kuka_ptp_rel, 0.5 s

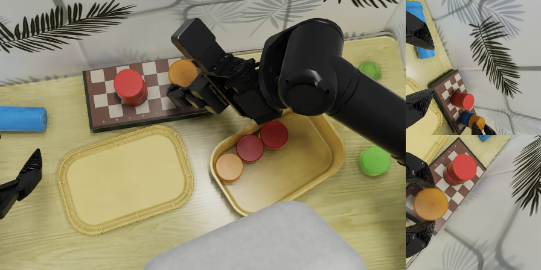R joints -41 -27 49 -106 -78 68 -37, 464 9 121, 43 37 -82, 64 -76 -1, 53. L joints 35 26 32 -147 21 55 -35, 364 297 197, 71 -39 -58, -48 -88 0, 65. Camera 147 24 1119, 20 -3 -98, -16 -99 0

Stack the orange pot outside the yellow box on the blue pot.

R: PTP_REL {A1 -0.71, A2 -0.41, A3 1.89, A4 0.65, A5 0.18, A6 -1.66, A7 0.42}
R: GRIP(40.4)
L: GRIP(66.4)
